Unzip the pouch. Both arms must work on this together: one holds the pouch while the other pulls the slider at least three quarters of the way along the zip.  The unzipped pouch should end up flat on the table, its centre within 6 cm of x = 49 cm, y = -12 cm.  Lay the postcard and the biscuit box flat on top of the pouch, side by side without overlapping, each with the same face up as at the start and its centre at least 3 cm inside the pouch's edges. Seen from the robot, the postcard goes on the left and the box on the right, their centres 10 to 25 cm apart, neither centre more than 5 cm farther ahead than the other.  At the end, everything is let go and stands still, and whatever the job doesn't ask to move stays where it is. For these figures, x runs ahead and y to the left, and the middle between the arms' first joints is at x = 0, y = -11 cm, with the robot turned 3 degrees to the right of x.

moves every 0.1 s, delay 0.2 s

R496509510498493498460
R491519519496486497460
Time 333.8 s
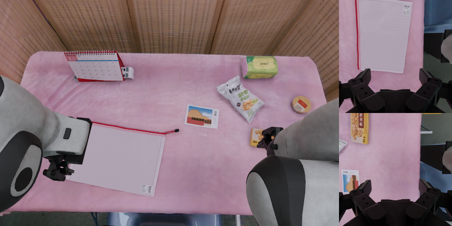C569 R558642268500600499492499400085e551556152 L436643275497600497491496400085e426557159

R488528528494479495463
R486534534493476494472
R486536538492474493481
R486536539492474493490
R487535540492474493500
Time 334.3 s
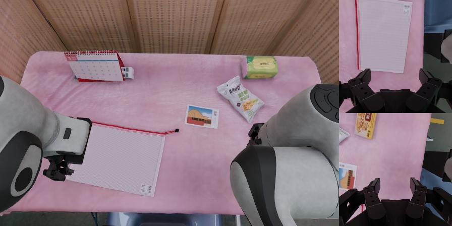C569 R554650275505600494513494401046e552552164 L436643275497600497491496400085e426557159

R487535540492474494500
R486534540492474494500
R486534539492474494500
R486535539492474494500
R486535539492474494500
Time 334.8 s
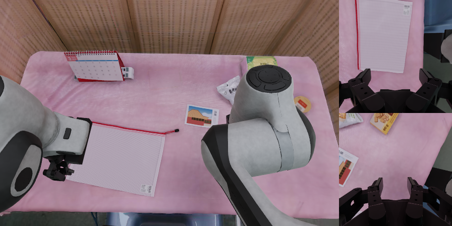C569 R550661286515598489539484409045e552548184 L436643275497600497491496400085e426557159

R486535540492474494500
R485535540492474494500
R485536540493474494500
R485536540493474495500
R485536540493474495500
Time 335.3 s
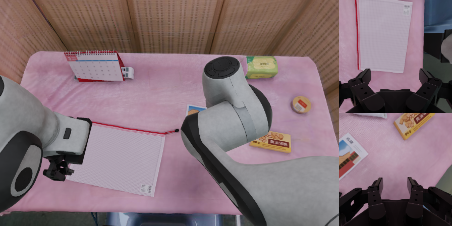C569 R545672297526596486563472428045e550550205 L436643275497600497491496400085e426557159

R485536540492474495500
R485536540492474494500
R484536540492474494500
R489527530494482496500
R490525527495483496500
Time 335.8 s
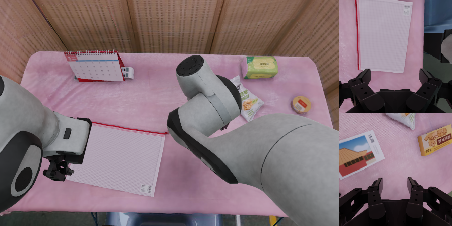C569 R540684310536592488580463453045e547557223 L436643275497600497491496400085e426557159

R492521525495484496500
R492519524495484496500
R494515518496488497500
R495514516496489497500
R496512514496490496500
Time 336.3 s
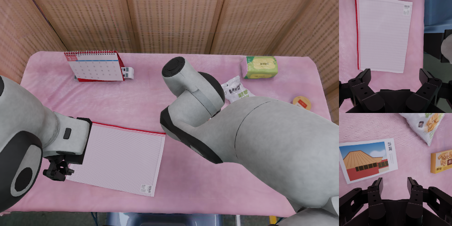C569 R536692318542590491586457472045e545564234 L436643275497600497491496400085e426557159

R496511513497491496500
R497510512497492497500
R497509510497492497500
R498508510497493497500
R498508509497493497500
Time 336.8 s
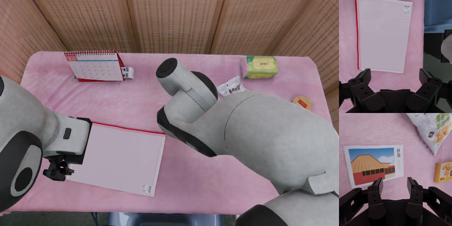C569 R534696323544589494587455481045e543567239 L436643275497600497491496400085e426557159

R498508509497493497500
R499506506497495497500
R500504504498496497500
R501502503498497497500
R502501502498498497500
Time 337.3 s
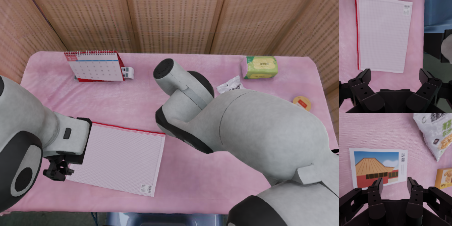C569 R533698325546589495588454487045e542570241 L436643275497600497491496400085e426557159

R502501501498498498500
R502501501498498498500
R501501501
hold
hold
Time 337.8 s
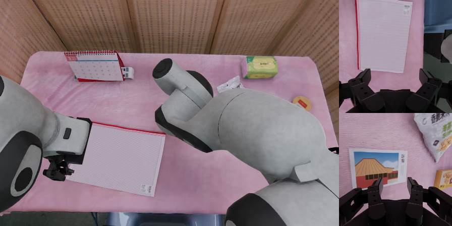C569 R534699326547588495587453489045e542570242 L436643275497600497491496400085e426557159

hold
hold
hold
hold
R507508510 L500500500500500500460
R514516521 L500500500500500500460
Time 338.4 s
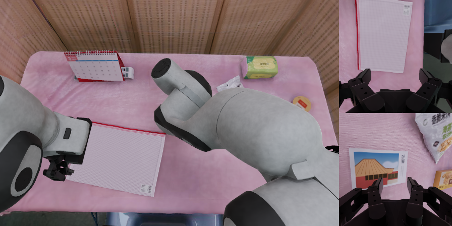C569 R534699326548588494587452490045e542571243 L436643275497600497491496400085e426557159

R518520526 L500500500500500500460
R519526530 L500500500500500500460
R516530531 L500500500500500500468
R507528525 L500500500500500500477
R499525518 L500500500500500500486
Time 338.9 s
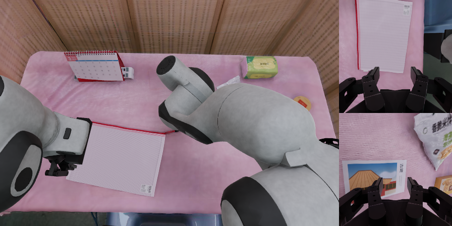C569 R538703332549587493587451490045e542575247 L436643275497600497491496400052e426557159

R492522512 L500500500500500500494
R489519509
R493514505
R498510500
R502506496
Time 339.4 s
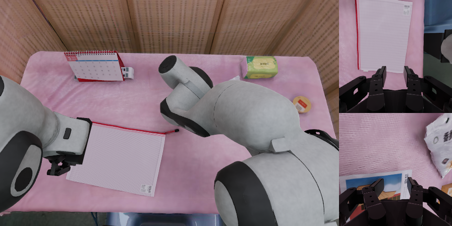C569 R539710336549587493587451491045e542581252 L436643275497600497491496400033e426557159

R505503493503500502500
R513503483503500502500
R522502473503501502500
R529501462502501501500
R533499456502502501500
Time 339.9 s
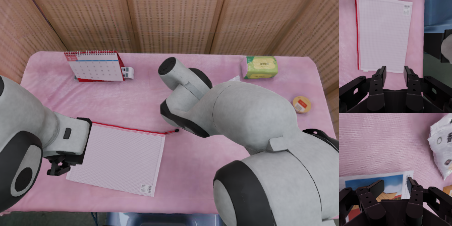C569 R539711335549587493587451492045e542581252 L436643275497600497491496400033e427556159

R528497457503502502500 L511507507500497500500
R521496459503502502500 L523514514500494500500
R516496461503502502500 L534522520500492500500
R511496468503502502500 L532522518499492499500
R507497468503502503500 L535525519499492499500
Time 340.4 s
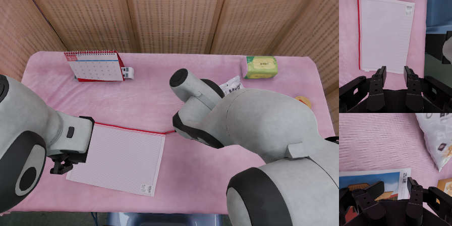C569 R548712325550586493586450493045e545576248 L438643277497600498494498400033e427556161

R505498467504502503500 L536525522499490498500
R504498465504502503500 L540525524499489498500
R503498468503502502500 L534521520498491499500
R502498467503502502500 L536522521498491499500
R501498466503502502500 L538523523499490498500
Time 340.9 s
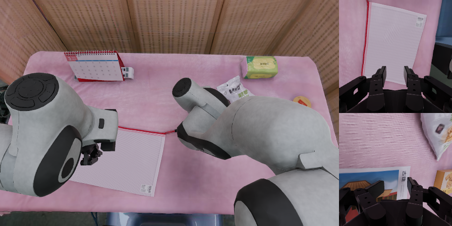C569 R550712317550587493586450493045e546571244 L449651283497600499503499400033e429552171

R499498463503502503500 L541526525499489498500
R499498467503502503500 L535522521499491498500
R498498466503502502500 L536524521498491498500
R497498465503502502500 L538525522498490498500
R496498463503502502500 L541526524499489498500
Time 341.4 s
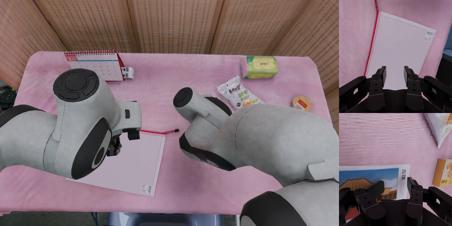C569 R551712309550587493586450493045e546568240 L460658290497600499513500401033e432549184

R496498467503502503500 L536523520499491498500
R496498466503502503500 L536524521498491498500
R497497465503502503500 L537525523498490499500
R497498463503502502500 L540527525499489499500
R497498467503502502500 L534524522499492499500
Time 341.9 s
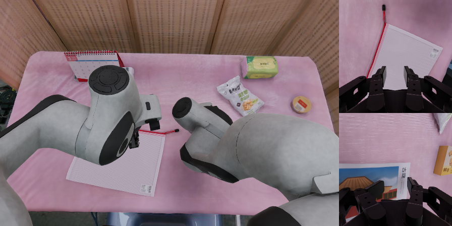C569 R550712300550586493586450493045e546565236 L472665296499600499523500403033e436548197

R496498466503502503500 L534526522499492500500
R495498465503502503500 L535527524499491500500
R496498463503502503500 L538529526500490500500
R496498467503502503500 L533525522500492500500
R496498466503502503500 L534527522499492500500
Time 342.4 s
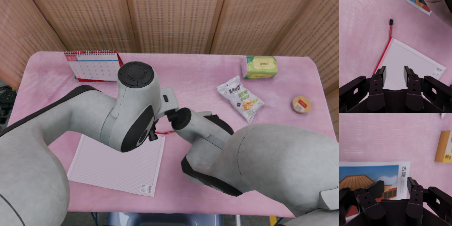C569 R549712292550586493586450493045e546562232 L483672303500600499533499406033e438550211

R496497465503502503500 L536527524500491500500
R496498463503502503500 L539529526500490500500
R496498467503502503500 L534525522500491500500
R496498466504502503500 L534528523499491500500
R496498465504502503500 L535530524500490500500
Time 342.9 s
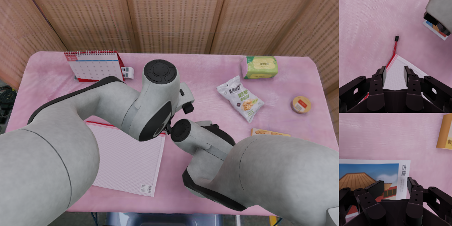C569 R549712283550586493586450493045e546560228 L495679309500600500542500409033e442554224

R495498462503502503500 L537532527500490500500
R496497467503502503500 L530528522500492500500
R495497462503502503500 L526534521500494500500
R495497456503502503500 L522538520500494501500
R495498462503503503500 L515532517501496501500
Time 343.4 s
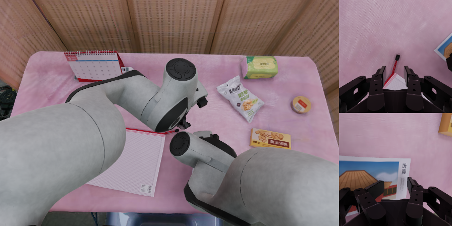C569 R548712275550586493586450493045e546557224 L506687315501600499550499414033e446560236

R495498460503503503500 L512533514501497501500
R496498461503502503500 L510532512
R496498462503502503500 L508531510
R496498469503502503500 L506525509
R496497472503503503500 L506523508
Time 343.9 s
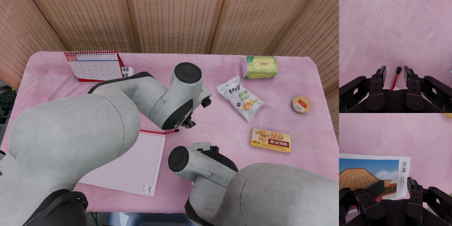C569 R547712264550586493586450493045e545555219 L511696319501600499553499415033e450567244

R496497475503503503500 L505520508
R496498476503503503500 L505519507
R496499476503503503500 L505518507
R496499476503503503500 L504518507
R496499477503503503500 L504518507
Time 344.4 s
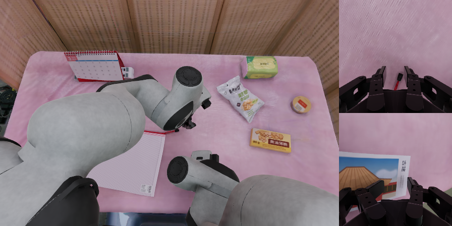C569 R547711258550586494586449493045e545554216 L512702320501600499553499415033e452570247

R496499477503503503500 L504518506
R496499479503503504500 L504517506
R497499482502502504500 L504514505
R497499484502502503500 L503511505
R497499486502503503500 L503509505
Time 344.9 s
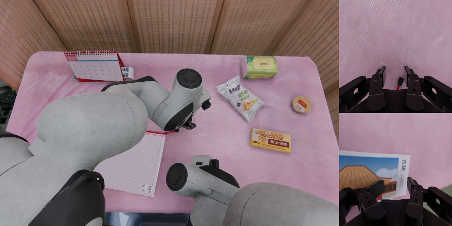C569 R546711255550586494586449493045e545553214 L512705320501600499553499415033e453572249

R497500487502503503500 L502508505
R497500488502503503500 L502507504
R497500488502503503500 L502505502
R497499489502502503500 L501503501
R498499492502502502500
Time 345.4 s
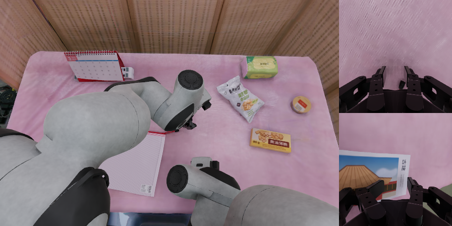C569 R546711253550586494586450493045e545553213 L513707321500600500554500416033e454573250

R499499495
hold
hold
hold
hold
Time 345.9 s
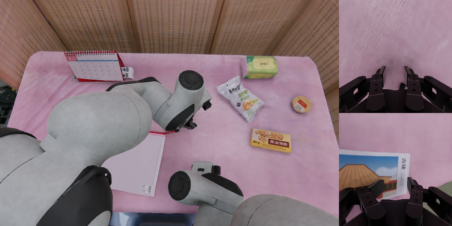C569 R545711251548588495587452490045e546552210 L513708322500600500554500416033e454574250

hold
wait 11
L495499494499506500500
L491499488499512500500
L488499484499517500500
L488498482500518499500
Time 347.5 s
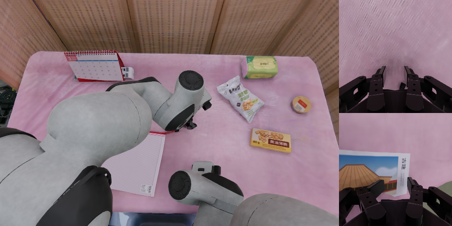C569 R546711251548588495587452490045e546552211 L513708321500600500551500414033e454573250

R500499502 L489498484500516499500
R500499502 L492498488500512499500
L493498490500510499500
L495498491500510498500
L494498490499511498500
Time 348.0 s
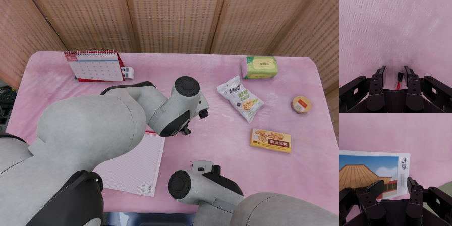C569 R545711251548588495587452489045e546552211 L509708317499600500538501407033e452571249

L494498490499511499500
L494498491500510499500
L496498493500508499500
L498499495500505499500
L499499497500504499500
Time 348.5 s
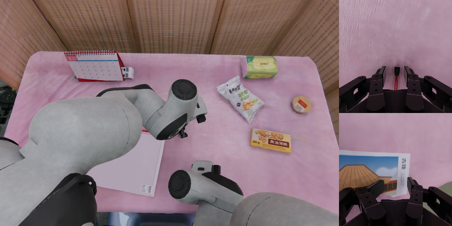C569 R545711251548588495587452489045e546552211 L507708314499600500528500404033e450570247

L499499498500503499500
L500499499500503498500
L500499499500503498500
hold
hold
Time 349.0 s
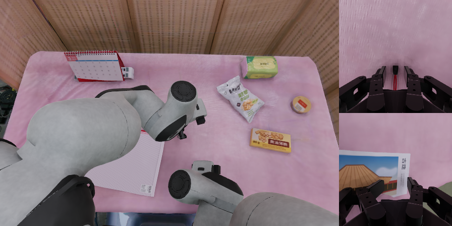C569 R545711251548588495587452490045e546552211 L507708313500600500525500403033e450569247

hold
hold
hold
hold
hold
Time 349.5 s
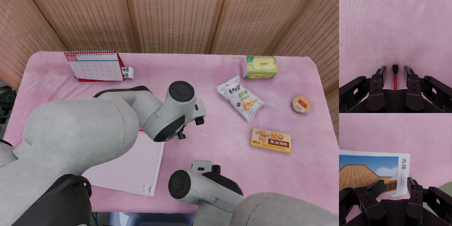C569 R545711251548588495587452490045e546552211 L507708313501600500524500403033e449569247

hold
L500503500
L500506500
L500507500
L500509501
L501512502
L501513503
L501514503
L500515504
L500515504
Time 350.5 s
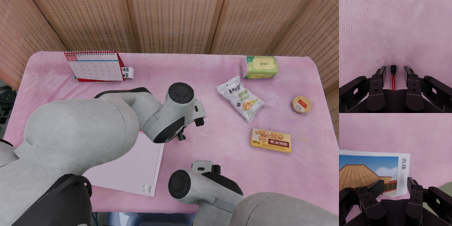C569 R545711251548588495587452490045e546552211 L507709312501600500524500403033e449569247

L501515504
L501515504
L501515504
L501515505
L501516505
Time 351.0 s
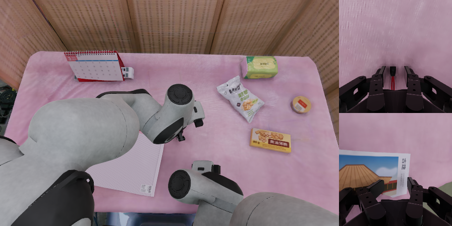C569 R546711251548588495587452490045e546552211 L507711312502600500524499403033e449570248

L500500500500500500500
hold
hold
hold
L500499500
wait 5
R500490499 L500499500500500500467
R500480499 L500499500500500500467
R510479505 L500499500500500500470
R520480510 L500500500500500500479
R531489515 L500500500500500500488
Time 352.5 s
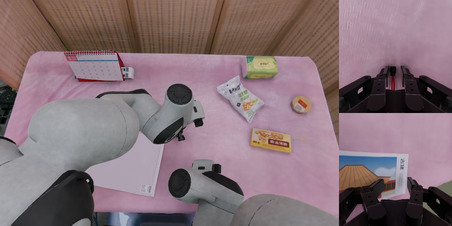C569 R546709252549587495587451490045e546551209 L507711312502600500524499403017e449570248

R539497518 L500500500500500500490
R538502517 L500500500500500500490
R525508515 L500498500500500500490
R511513514500500503500 L500496500
R497519511499499504500 L500495500
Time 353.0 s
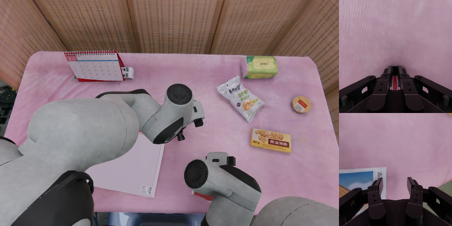C569 R559705257550586495586449489045e550550206 L507710312502600500524499403010e449570248

R489523508499499504500 L500493500
R485523505499500503500 L503494510500499501490
R483521504500501503500 L506495519
R482515502501502503500 L514497531499497501490
R479511501501502503500 L520499540499496501490
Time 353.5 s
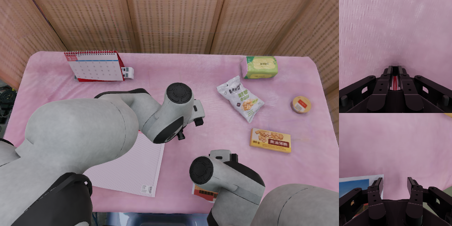C569 R561709259550586495586450492045e550552211 L507709313503600501525500403010e449570248

R480509500501501503500 L520504535498497501490
R476508498501501503500 L526509535498497501490
R473507495500502503500 L531512535497496502490
R474507494500502503500 L527512530498496502490
R470507491500503503500 L532512532498495502490
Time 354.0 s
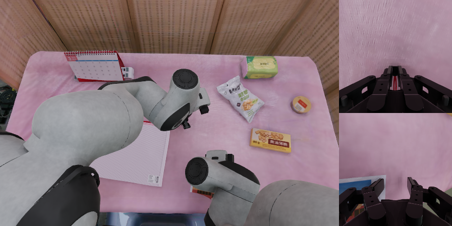C569 R558710260550587496586450492045e549552213 L513705323503600502527501404010e451573250

R468507489500503502500 L536511533498494502490
R471507489500503502500 L530511528498494502490
R470507488 L534511529498494502490
R469507486499503501500 L537511529498494502490
R474507487499503501500 L530511526499494502490
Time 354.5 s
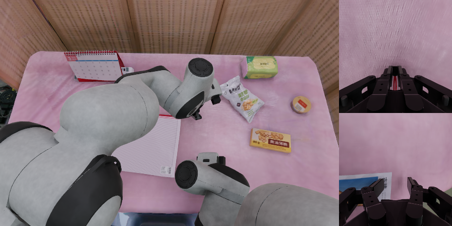C569 R550710258549587496587451492045e547552212 L524706332503600501529500404010e457581255

R472507487499503501500 L535511526499494502490
R470508486499503501500 L538511526499493502490
R473508488499503501500 L532511522499494502490
R471508487499503501500 L536511523499494502490
R469508487499503501500 L538511523499493502490
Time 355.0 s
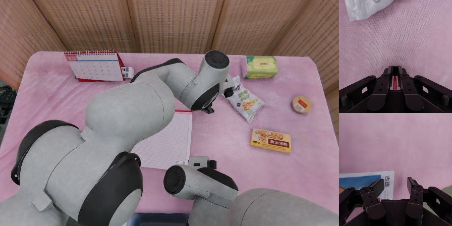C569 R542710255549587496587451492045e545552212 L536706338504600501532500405010e463589258

R472508488499503501500 L531511521499493502490
R469508487499503501500 L521511518499494502490
R467508486499503501500 L510512514499495502490
R463508485499503501500 L502511512499495503490
R461508484499503501500 L498509511499495503490
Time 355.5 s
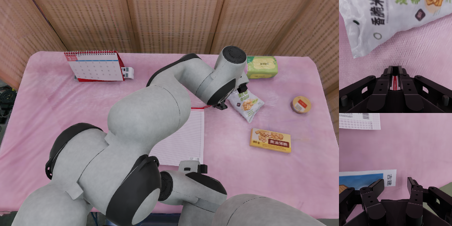C569 R535710252549587497587451492045e542552211 L548706341504600500534499406010e470599260

R460508484499504501500 L497508509500495503490
R460509483499504501500 L498507508500496502490
R460509483498504501500 L500506507500497502490
R460509483498503501500 L501502507
R459509483498503500500 L502499507
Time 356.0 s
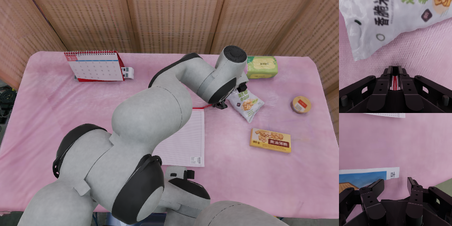C569 R524711248548588497587452492045e538553211 L547709342502600499536498407010e471602261

R459509482498503500500 L501497506
R466507485498504501500 L500496504
R474505487498504501500 L498498501
R483500491498504501500 L498499500
R488496494498504501500 L498500499
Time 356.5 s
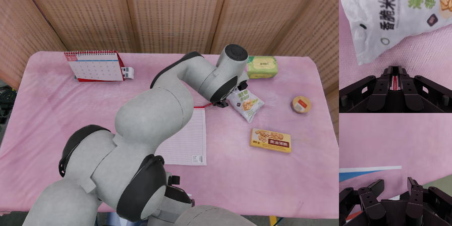C569 R513711244549587498587451492045e535554212 L548709344502600499538499407010e472605261

R492484498499504501500 L498500499
R494473501499504502500 L498500498
R500473506499510506500 L499500498
R507476511500516510500 L499500498
R515483514501520512500 L499500498
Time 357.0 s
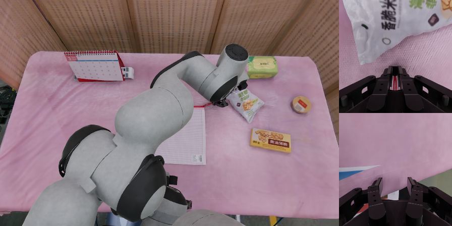C569 R511707243548587494587451489045e535553210 L548709345501600500537499407010e472605261

R521489514501523513500 L499500498
R521494514501524515500 L499500498
R520496513502524516500
R519497514502524516500
R518496515503524515500
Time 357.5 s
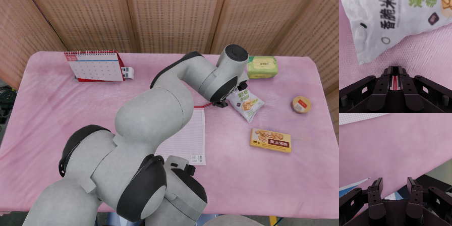C569 R516702249535592483586461466045e542550203 L548709344501600500537499407010e472605261

R518496516503524515500 L500498500
R517495516504524515500 L500498500
R517495517504524515500 L500498500
R517495517504524514500 L500498500
R516496519504525514500
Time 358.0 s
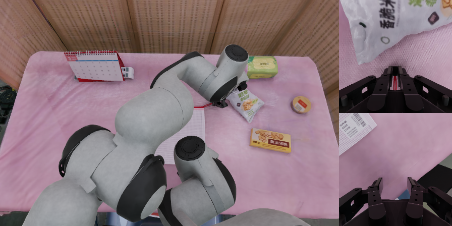C569 R524700254513596476576475440045e547549200 L548709344501600499537499407010e472605261

R514497520504525514500
R512498522504525514500
R510499524504525513500
R507500528504524513500
R504501533504524512500
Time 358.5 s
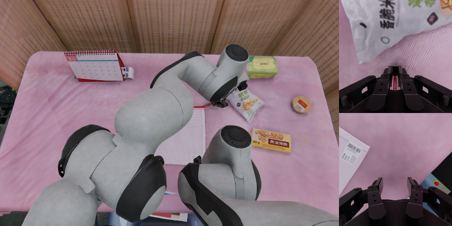C569 R529699261489597477556487418045e550549200 L548709344501600500537499407010e472605261

R499503539503525512500
R496506543503525512500
R493509546502525512500
R493512547502525511500
R493514546501525511500
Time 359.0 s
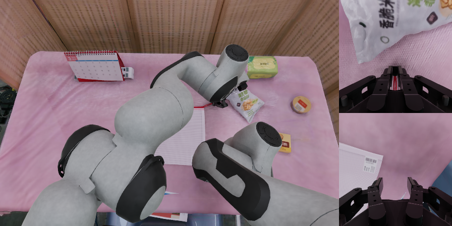C569 R528697271467593487529497404045e552549203 L548709344501600500537499407010e472605261

R493516546501525511500
R494523543501518507500
R495529538501511503500
R496530532501506501500
R496531525501503500500
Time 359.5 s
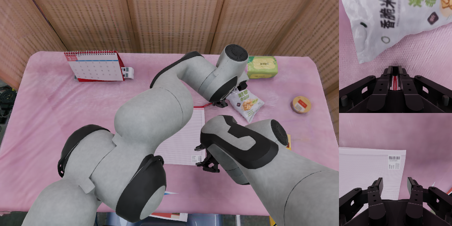C569 R524699284451587499502499400045e551552213 L548709344501600500537499407010e472605261

R497530520
R499524515
R501522512501502498500
R502520510501502498500
R502518509502502498500
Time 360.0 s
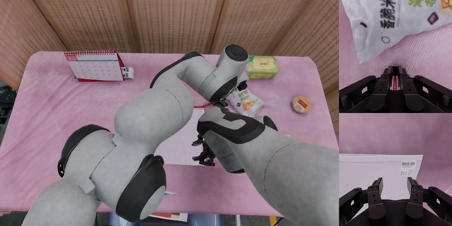C569 R522706290450587499500499400045e549557224 L548709344501600500537499407010e472605261

R502518508502502499500
R502518507502502499500
R503519507501502499500
R503517507501503498500
R503516507501503498500
